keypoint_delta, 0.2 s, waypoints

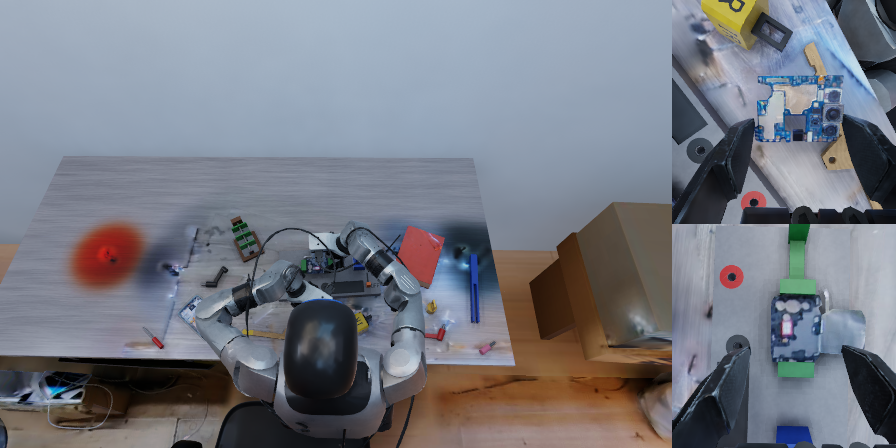R -51 971 438, -51 86 -3, -7 0 100, 66. L -74 982 285, 36 87 -32, -53 -8 -84, 63. Camera 1049, -2 87 50, 100 2 0

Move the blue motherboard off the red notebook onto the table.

R503500501499501498499499507 L528531493467529572439516493
